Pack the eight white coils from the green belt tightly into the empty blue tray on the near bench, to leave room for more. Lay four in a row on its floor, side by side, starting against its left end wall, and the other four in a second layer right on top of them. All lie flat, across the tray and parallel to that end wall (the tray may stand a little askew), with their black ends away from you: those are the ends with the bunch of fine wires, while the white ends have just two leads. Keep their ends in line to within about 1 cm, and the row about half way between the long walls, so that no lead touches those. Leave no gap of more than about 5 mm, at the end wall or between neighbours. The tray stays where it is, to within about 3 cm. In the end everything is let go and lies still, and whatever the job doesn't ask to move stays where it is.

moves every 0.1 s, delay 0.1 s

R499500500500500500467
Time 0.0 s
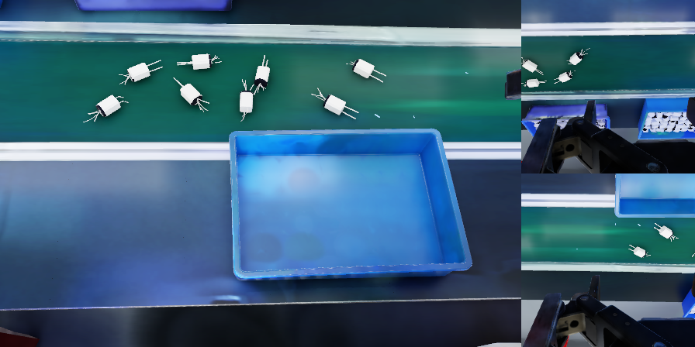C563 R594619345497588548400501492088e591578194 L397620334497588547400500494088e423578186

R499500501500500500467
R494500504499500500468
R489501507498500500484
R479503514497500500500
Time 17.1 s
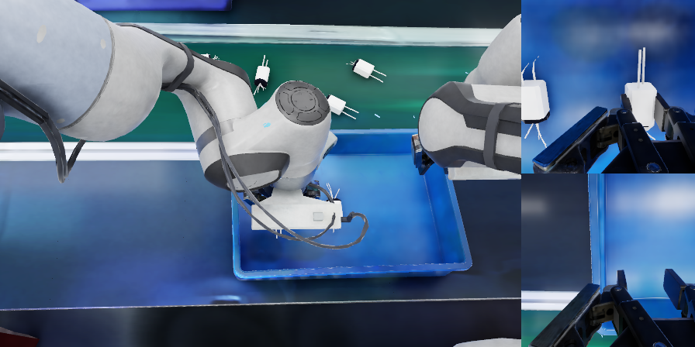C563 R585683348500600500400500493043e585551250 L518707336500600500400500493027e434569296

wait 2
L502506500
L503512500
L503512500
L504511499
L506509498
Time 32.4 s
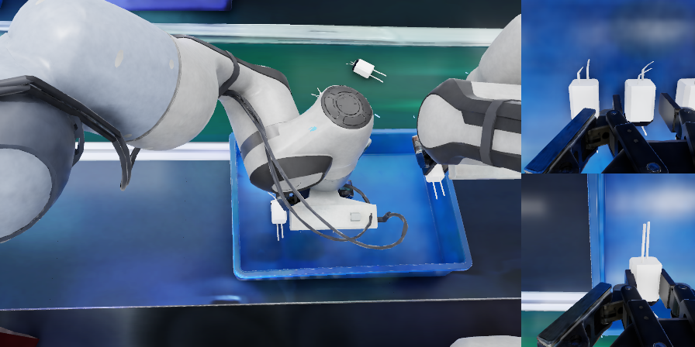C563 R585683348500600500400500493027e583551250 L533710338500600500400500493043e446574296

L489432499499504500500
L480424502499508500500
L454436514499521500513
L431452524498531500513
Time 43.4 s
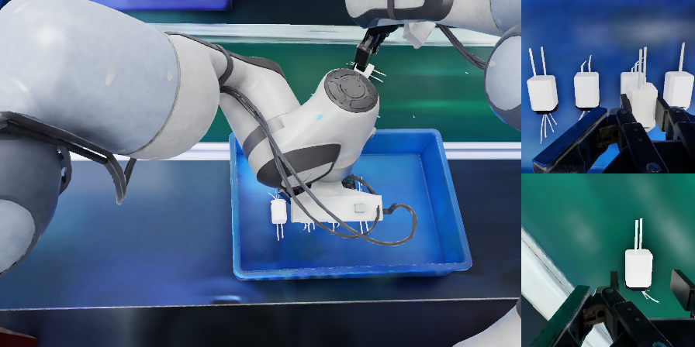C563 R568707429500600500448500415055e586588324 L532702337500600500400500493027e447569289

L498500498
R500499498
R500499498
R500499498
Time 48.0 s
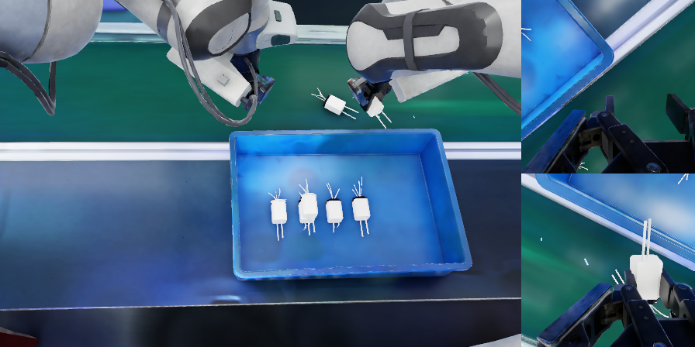C563 R559685380501600499412500453027e582556284 L494682384498600502421497562055e430568295

R467493389502531501490 L468506585498540498500e491543548
R470494401502528501490 L471506584498539498500e494549548
R475496413503525500490 L475505584498538498500
R486507436503519500490 L482511573499533498500
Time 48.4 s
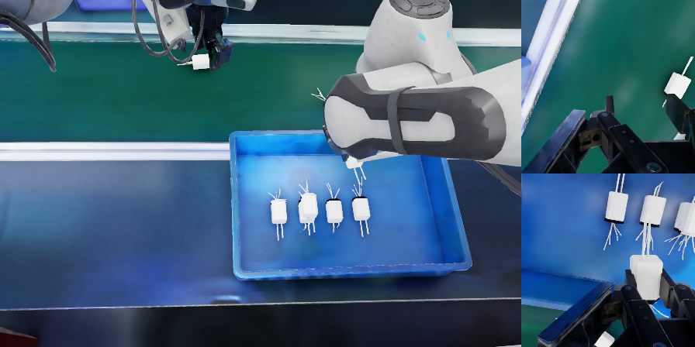C563 R548685352501600498402500478027e580551264 L480683407497600502451497587055e427578306

R494519455503514500490 L488517564499528497500
R501532473502510501490 L494531545499520497500
R504541483501508501490 L499541531499514497500
R504543489499506502490 L503548518499509497500
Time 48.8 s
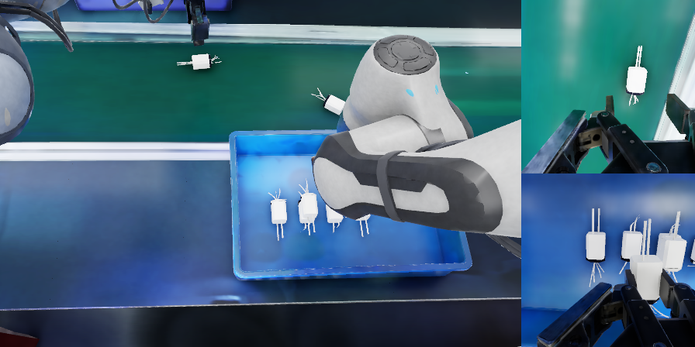C563 R545689340501600501401501488027e580551255 L474687424498600502474497597055e426591316

R503544492499505501490 L505549510499506497500
R503533494498505501490 L506544508500505497500
R503522495499504500490 L505538507501504497500
R504511495499504499490 L504524507501504497500
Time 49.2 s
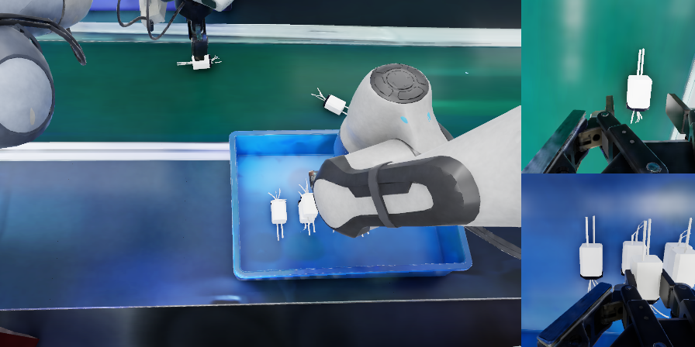C563 R545700339499600500401499490027e578551264 L474702425498600500478500598055e427600321

R504504496500503499490 L503512507501503497500
R504500497500503499490 L503503507502503498500
R504500496500503499490 L503499507502503498500
R504500496500503499490 L503499507502503498500
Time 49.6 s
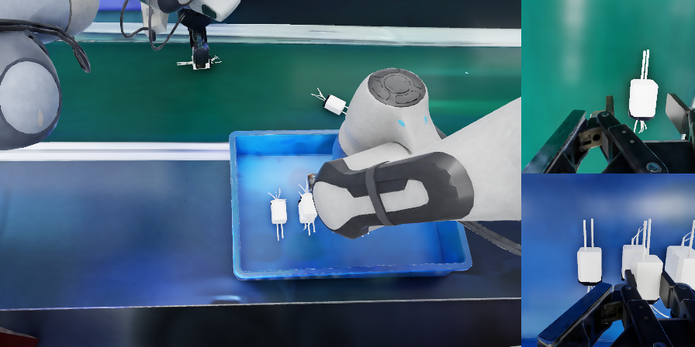C563 R545701339499600500400499491027e578552267 L474707426499600500478500598055e427603322

R504500496 L502500506501503498500
R504500496 L501500504501503498500
R504500496 L501501503
R503500497 L502502501
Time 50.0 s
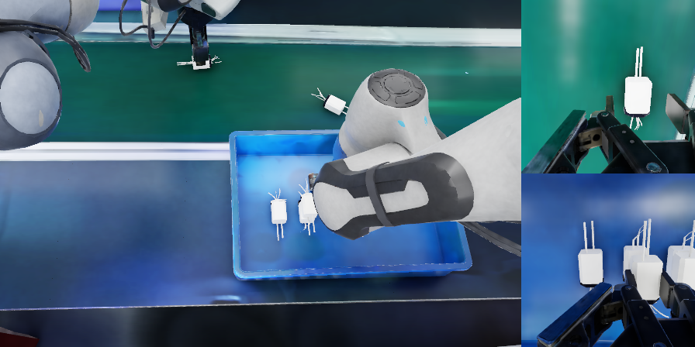C563 R545702338500600499400500493027e578552267 L474706427499600501481498598055e427603322

R502499498 L502502500
R501498499
R501498500
R500497500
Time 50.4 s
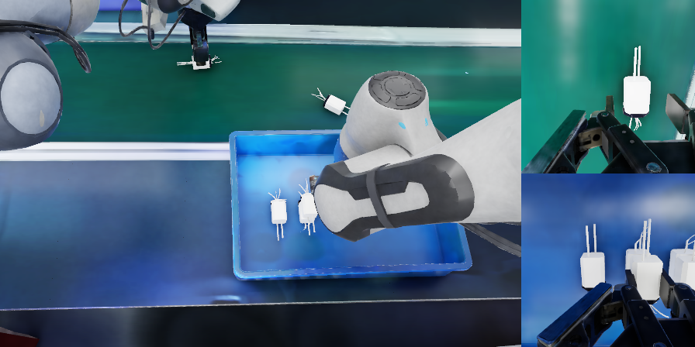C563 R546702338500600499400500493027e578552267 L474707427500600502482498598055e427604322

R500497500
R500498500 L501499499
L501499498
L501500498
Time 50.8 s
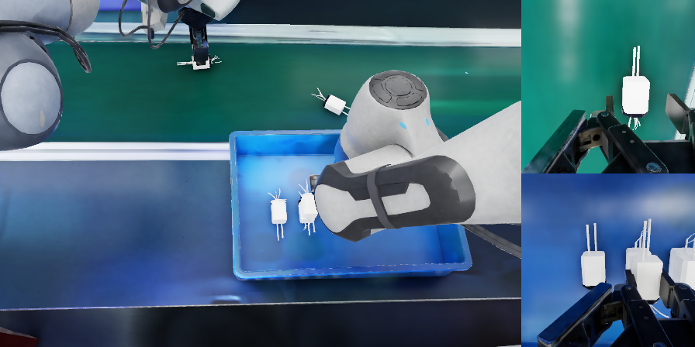C563 R546702338500600500400500493027e578552266 L474707428500600502481498598055e427604322

hold
hold
hold
hold
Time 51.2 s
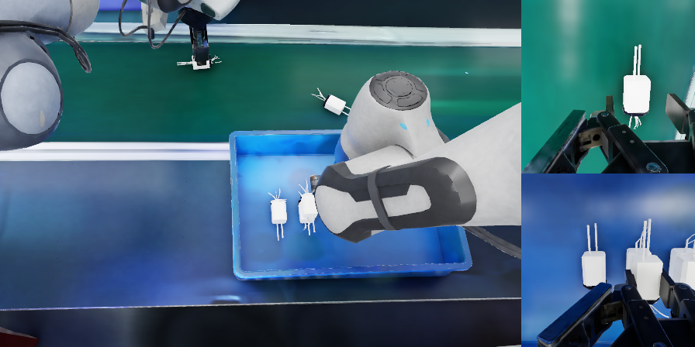C563 R546701338500600500400500493027e578552266 L475707428500600502481499598055e427604322

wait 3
R499507504 L500507499
R499515507 L500514500
R499515507 L500520500
R499515506 L501524502
R499513504 L500518504
